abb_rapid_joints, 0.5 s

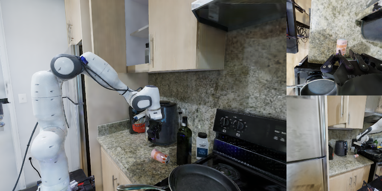R joints -17 0 4 -130 7 138 58, 541 -110 156, 15 6 -99, 96 22 16, 39. Camera -46 -740 552, 61 78 -13, 79 -62 -2
MoveAbsJ [-17.2,-0.2,4.1,-130.1,6.5,137.6,58.2], vmax, fine, tool0;
g_MoveTo 39.0;

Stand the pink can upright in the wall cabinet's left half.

MoveAbsJ [-16.6,8.5,3.9,-120.5,-0.1,131.6,67.0], vmax, fine, tool0;
g_MoveTo 87.3;
